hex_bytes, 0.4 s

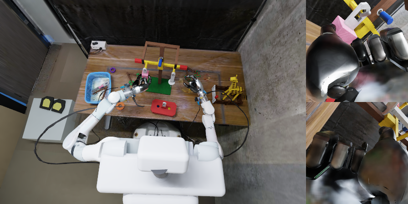R 240 1049 582, -96 -10 28, -28 -1 -96, 42, tips -30 -135 240, -28 -187 242, -7 -144 142, 13 -145 137, 32 -150 128. L -63 975 584, 16 -1 99, 99 -1 -16, 43, tips -36 143 233, -37 198 235, -12 152 144, 5 158 133, 24 163 123. Camera 1254, 0 93 36, 100 0 0

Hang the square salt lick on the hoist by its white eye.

80080080080080080088E8008008008008008008008008008008008008008008007917FF827800800800FFF800800800800800800800800800800800800800800800
